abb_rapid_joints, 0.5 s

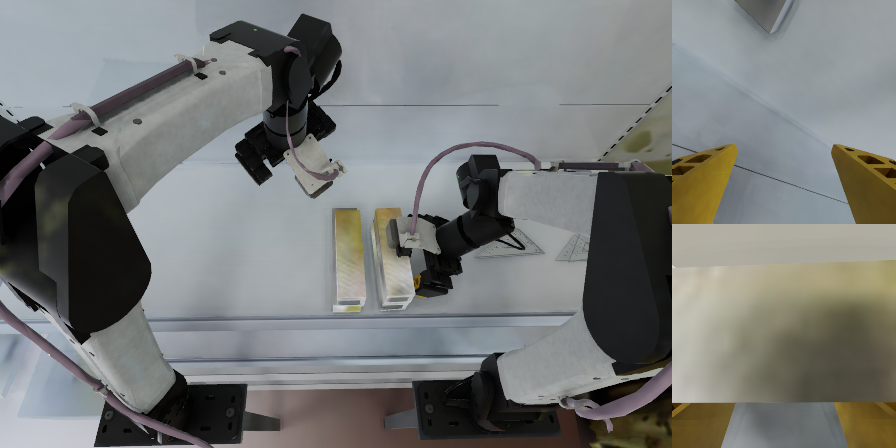R joints -1 93 43 -42 -34 -93, 233 -143 26, -2 57 -82, 100 3 0, 81. L joints -30 107 95 -63 -14 112, 376 65 158, 35 9 -93, -61 77 -16, 93. Camera -28 -2 620, 50 -2 -87, -2 -100 1
T_ROB_R: MoveAbsJ [-0.9,93.4,43.1,-41.7,-34.3,-93.0], vmax, fine, tool0;
T_ROB_R: g_MoveTo 80.8;
T_ROB_L: MoveAbsJ [-30.3,106.8,94.8,-63.0,-14.1,112.1], vmax, fine, tool0;
T_ROB_L: g_MoveTo 93.5;

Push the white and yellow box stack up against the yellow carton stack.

T_ROB_R: MoveAbsJ [9.4,89.3,42.8,-38.9,-26.4,-79.1], vmax, fine, tool0;
T_ROB_R: g_MoveTo 81.0;
T_ROB_L: g_MoveTo 94.0;
